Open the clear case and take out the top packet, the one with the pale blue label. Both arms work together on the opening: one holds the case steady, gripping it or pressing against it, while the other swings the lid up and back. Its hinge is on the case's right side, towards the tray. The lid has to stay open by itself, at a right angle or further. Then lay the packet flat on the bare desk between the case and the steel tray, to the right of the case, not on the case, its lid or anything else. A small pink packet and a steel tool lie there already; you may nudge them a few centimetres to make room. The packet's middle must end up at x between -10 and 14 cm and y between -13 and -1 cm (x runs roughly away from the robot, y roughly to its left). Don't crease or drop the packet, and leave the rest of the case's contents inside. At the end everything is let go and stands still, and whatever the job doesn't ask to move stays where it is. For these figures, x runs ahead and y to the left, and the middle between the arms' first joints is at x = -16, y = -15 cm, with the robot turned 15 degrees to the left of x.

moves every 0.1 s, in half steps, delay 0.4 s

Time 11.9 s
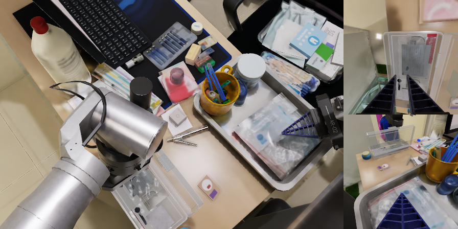C569 R563672305410540484483500599000e664586325 L473682278487598489577517561022e457594231

R503502503
hold
hold
hold
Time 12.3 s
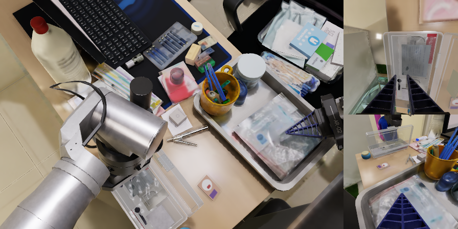C569 R565672306410540486484500599000e665585325 L473682278487598489577517561022e457594231

hold
L496514502
L492526501
L491530495
L494522495
L497518495
L498516496
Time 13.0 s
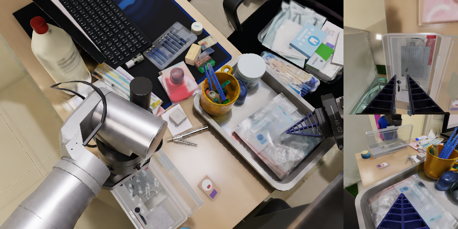C569 R565672306410540486485500599000e665585325 L472685279487599489577517561022e458595232

L498516496
L498514496
L498510496
L498510496
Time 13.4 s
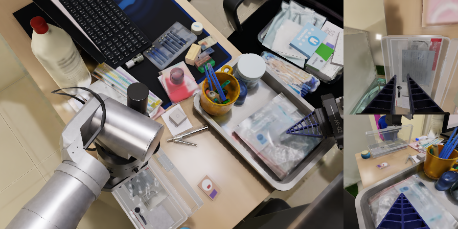C569 R565672306410540486485500599000e665585325 L471688278487598489577517561022e458597231

L498512496
L498512496
L500506497
L500504497
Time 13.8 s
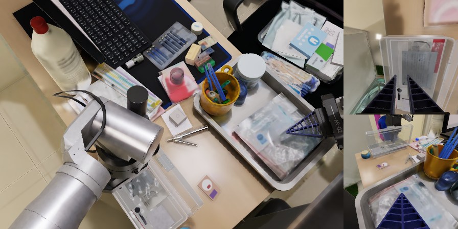C569 R565672306410540486485500599000e665585325 L471690278487599489577517561022e458598231

L500502497500500500494
L500502497500500500494
L500502497500500500489
L500502497500500500490
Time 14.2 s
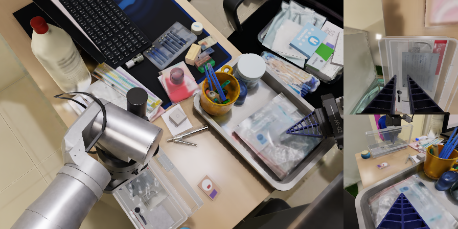C569 R565672306410540486485500599000e665585325 L471691278487598489577517561022e458598231

L498500499500500500493
L498500499500500500494
L498500499500500500495
L500500500500500500495
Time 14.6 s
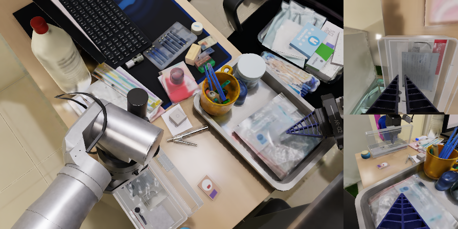C569 R565672306410540486485500599000e665585325 L471691278487599489577517561009e458598231

L500500500500500500504
hold
hold
hold
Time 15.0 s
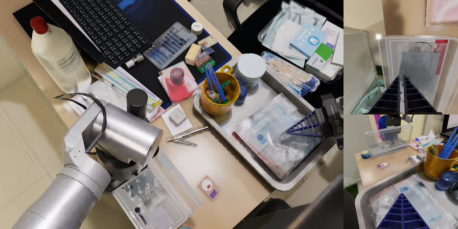C569 R565672306410540486485500599000e665585325 L471691278487599489577517561009e458598231

L500482500
L500464500
L499448504
L499444504
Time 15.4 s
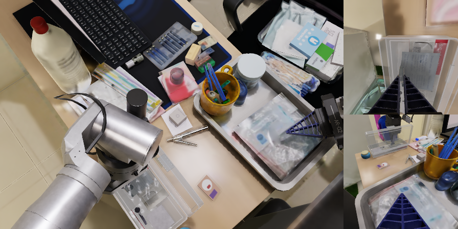C569 R565672306410540486485500599000e665585325 L471691278487599489577517561009e458597231

L499426504
L499408504
L498400506
L498400506
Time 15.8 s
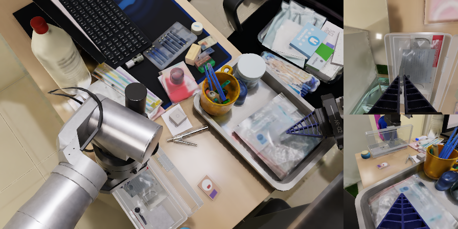C569 R565672306410540486485500599000e665585325 L471683277487599489577517561009e457593230

L498440506
L498480506
hold
hold
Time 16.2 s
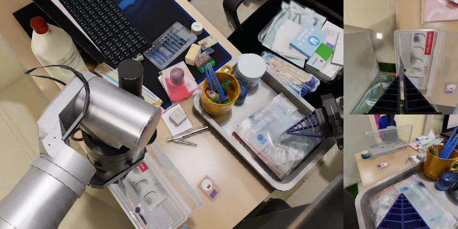C569 R565672306410540486485500599000e665585325 L471662277487599489577517561009e456585229

hold
hold
hold
hold
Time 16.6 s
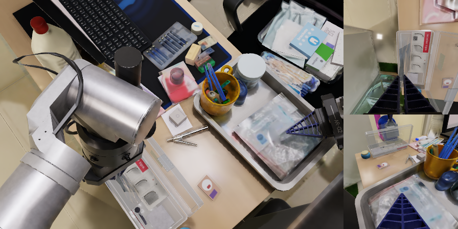C569 R565672306410540486485500599000e665585325 L471661278487599489577517561009e455583229

L506478502
L510454504
L526432510504500498500
L542420513e505444512
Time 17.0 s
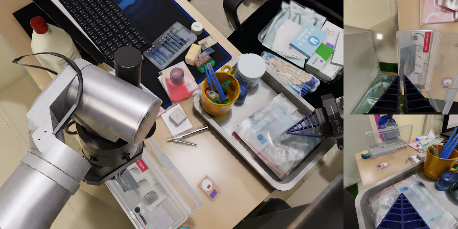C569 R565672306410540486485500599000e665585325 L471661278487599489577517561009e455582229

L556418517505500497500e510438522
L562422520507500495500
L565448520505500494500
L568472519505500494500
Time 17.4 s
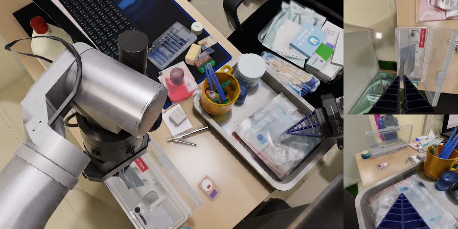C569 R565672306410540486485500599000e665585325 L478646279489599490577515562009e456575231

L566484515504500495500e516468530
L566496518505500497500e518468531
L566508515505500497500
L569514512504500493500
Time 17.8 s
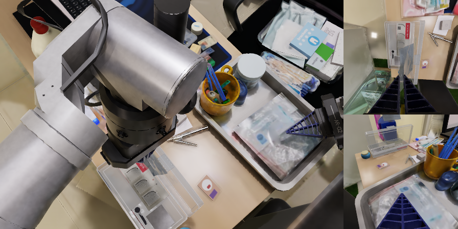C569 R565672306410540486485500599000e665585325 L490637282493599493576510564009e458568236

L565526514502500494500
L560536513504500495500
L557542510504500495500
L556546509502500494500
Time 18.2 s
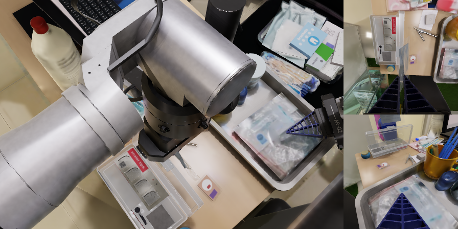C569 R565672306410540486485500599000e665585325 L504637285496600497576505565009e461566243

L556548509
L553548509503500497500
L555548510504500495500
L554550508502500494500
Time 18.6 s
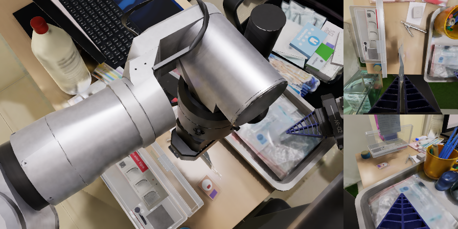C569 R565672306410540486485500599000e665585325 L517646289500600500575500566009e465571251

L554550508502500494500
L544556507
L536564505500500497500
L530560502
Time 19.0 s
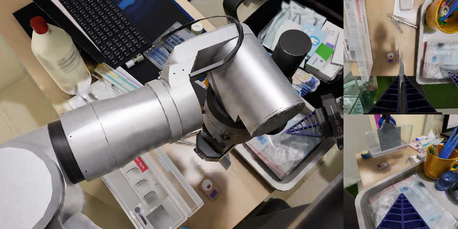C569 R565672306410540486485500599000e665585325 L527655291503600503574496567009e469576257

L509554492
L493552486e497540492
L480540477495500506500
L474526472492500509500
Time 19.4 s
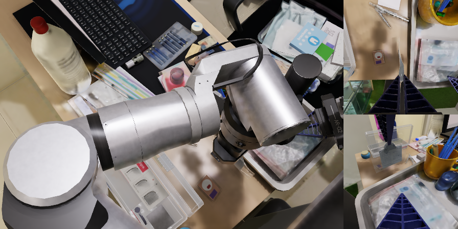C569 R565672306410540486485500599000e665585325 L535666293505600504574494567009e472583262

L476522476488500514500
L476526476486500517500
L482532481486502517500
L482536484484500515500
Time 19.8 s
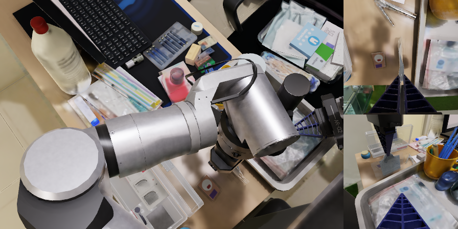C569 R565672306410540486485500599000e665585325 L532674289502600501574498567008e473588262

L489542491485500514500
L492542493488500514500
L498526496493500508500e521528510
L498524499496500505500e511526502
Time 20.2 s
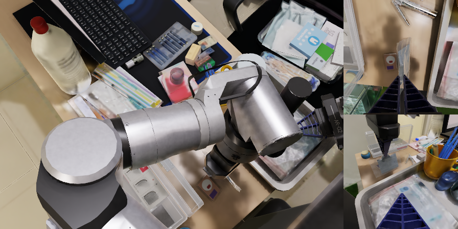C569 R565672306410540486485500599000e665585325 L527680285490599491574513566009e477591266

L503526500497500503500
L500528497496500505500
L498518499
L500514500
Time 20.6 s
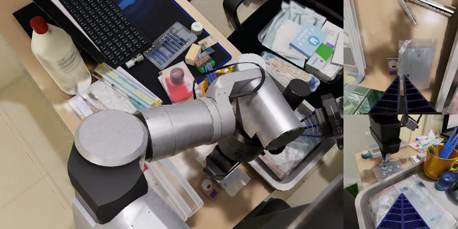C569 R565672306410540486485500599000e665585325 L526686284483597485572522566008e482595269

L500514500
L501516498
L501514498
L503514500
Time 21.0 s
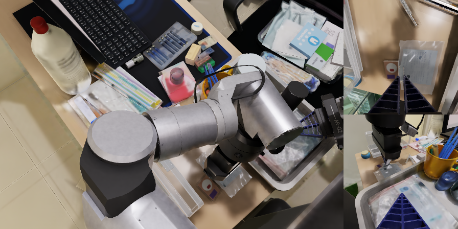C569 R565672306410540486485500599000e665585325 L526689284482597484571525566008e484598270

L503514500
L501512498
L501508498
L503504500
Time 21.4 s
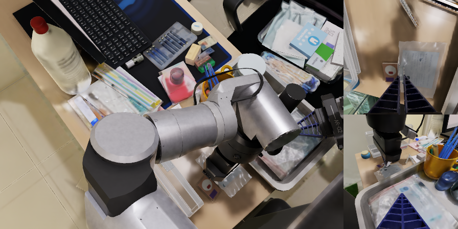C569 R565672306410540486485500599000e665585325 L526692284482597483571525566008e484599269

L503504500
hold
hold
hold
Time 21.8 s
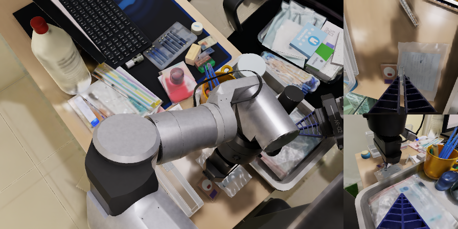C569 R565672306410540486485500599000e665585325 L526693284482597483572525565009e484600269

hold
hold
L500500500500502500514
L500500500500502500509
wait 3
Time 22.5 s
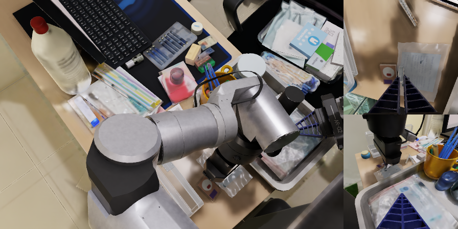C569 R565672306410540486485500599000e665585325 L526693284482597483572525565013e485600270

hold
L500482500
L500464500
L502440507
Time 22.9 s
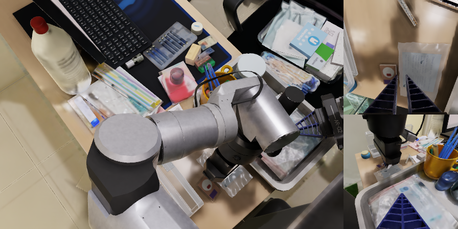C569 R565672306410540486485500599000e665585325 L526693284482597483572525565018e484599270

L506426511
L512420516501498498510
L514422517501498498510
L511434518503500500509
L509448514502500501505
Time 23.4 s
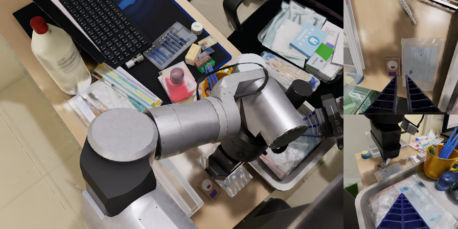C569 R565672306410540486485500599000e665585325 L527683284482597483572525564018e484594271

L503472505
L502490504e502480504
Le500484503
L496498502
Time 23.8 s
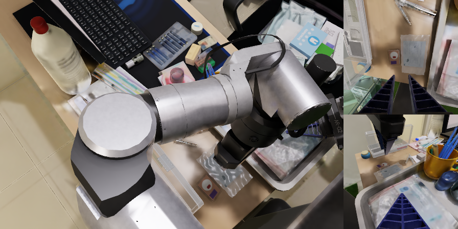C569 R565672306410540486485500599000e665585325 L530670287482597483572525565030e484588272

hold
hold
hold
hold
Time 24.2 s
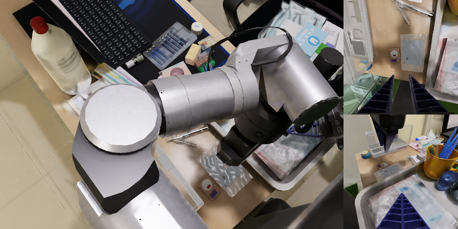C569 R565672306410540486485500599000e665585325 L530668287482597484572525564031e485585273

hold
hold
hold
hold
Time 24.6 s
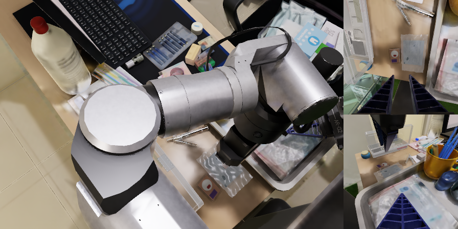C569 R565672306410540486485500599000e665585325 L530668287482597483572525565031e485585273

hold
hold
hold
hold
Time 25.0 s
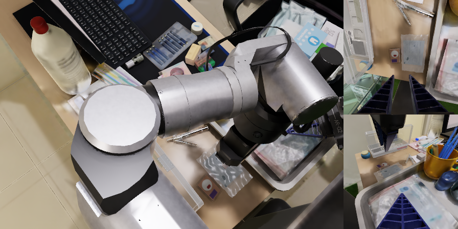C569 R565672306410540486485500599000e665585325 L530668287482597483572525565031e485585273

hold
hold
hold
hold
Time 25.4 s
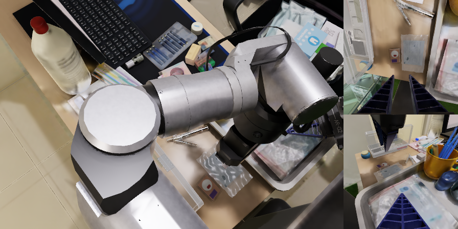C569 R565672306410540486485500599000e665585325 L530668287482597483572525565031e485585273

done
